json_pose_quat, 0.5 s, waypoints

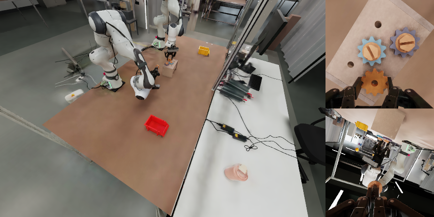R 415 -363 267, -16 98 9, -90 -11 -42, 9. L 366 55 143, 0 0 -100, -74 -67 0, 52. Camera 853 -1147 882, -23 55 -80, 88 46 6
{"right": {"position": [0.415, -0.363, 0.267], "rotation": [0.587, -0.597, 0.318, 0.445], "gripper": 0.009}, "left": {"position": [0.366, 0.055, 0.143], "rotation": [0.000, 0.914, -0.406, 0.001], "gripper": 0.052}}

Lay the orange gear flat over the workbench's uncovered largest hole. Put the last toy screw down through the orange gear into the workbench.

{"right": {"position": [0.408, -0.279, 0.293], "rotation": [0.647, -0.511, 0.296, 0.483], "gripper": 0.000}, "left": {"position": [0.367, 0.054, 0.141], "rotation": [0.001, 0.914, -0.406, 0.002], "gripper": 0.012}}
